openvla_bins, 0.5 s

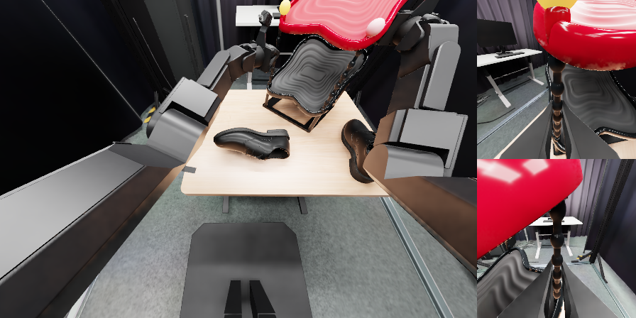R 472 -425 416, 10 -83 56, 99 9 -5, 13. L 137 -389 494, 78 -45 43, 62 67 -41, 13. Base. Camera 449, 0 -51 -86

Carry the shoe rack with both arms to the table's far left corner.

119 120 123 122 125 123 0 119 127 118 121 118 125 0 128 128 128
